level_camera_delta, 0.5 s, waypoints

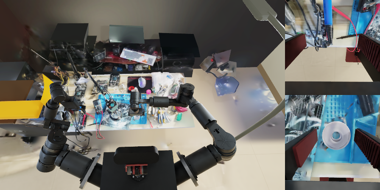R -67 1164 498, -1 97 25, 100 1 2, 66. L -509 1036 466, -1 100 0, 100 1 4, 86. Camera 1204, -1 86 52, 100 1 0

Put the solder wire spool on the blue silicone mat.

R500514499500500500501
